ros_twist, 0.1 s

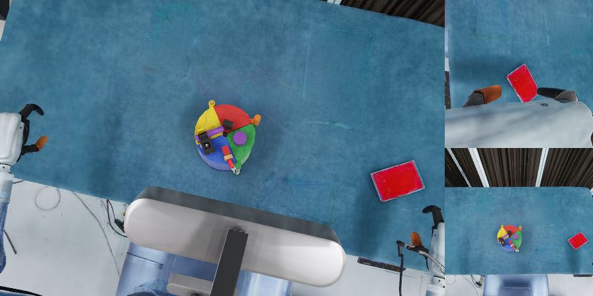R 314 -429 207, 44 29 -85, 89 -4 45, 48, tips 1 95 120, -9 135 136, -13 79 74, -29 85 66, -47 88 59. L 332 440 224, 46 -38 -80, 89 23 40, 47, tips -1 96 121, 14 138 136, 23 76 92, 36 81 76, 55 87 71. Camera 216 -5 1103, 18 4 -98, 23 -97 0

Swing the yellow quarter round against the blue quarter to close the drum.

finished: true
